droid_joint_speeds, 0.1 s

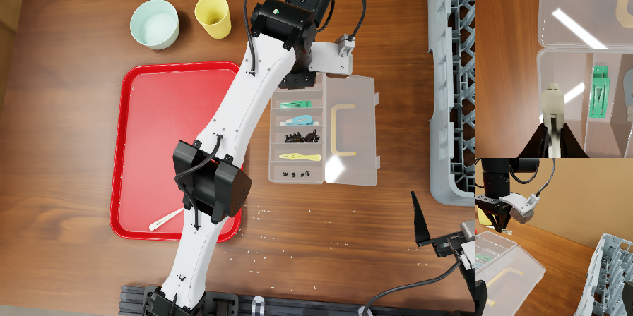R joints -2 2 2 0 -21 -13, 237 -194 206, 94 34 -2, 34 -92 22, 94. L joints -23 147 147 -81 -1 66, 477 38 101, 13 -5 -99, -99 -2 -13, 10. Camera 149 3 869, 19 19 -96, 5 -98 -18

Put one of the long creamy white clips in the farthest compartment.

[0.00, 0.00, 0.00, 0.00, 0.00, 0.00, 0.00, -0.01, 0.12, 0.02, -0.02, -0.01, 0.00, 0.93]
